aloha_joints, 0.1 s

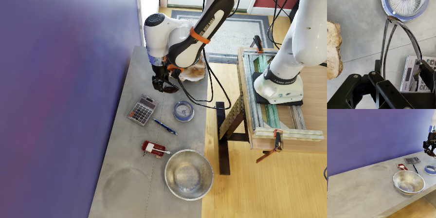R joints -13 18 17 -131 -1 144 25, 504 55 128, -10 8 -99, 34 94 4, 60. Camera 470 595 937, 3 -46 -89, -100 -7 0
[-0.229, 0.317, 0.300, -2.288, -0.025, 2.517, 0.445, 0.68]

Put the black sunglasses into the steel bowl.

[-0.105, 0.337, 0.332, -2.241, 0.010, 2.470, 0.702, 0.22]
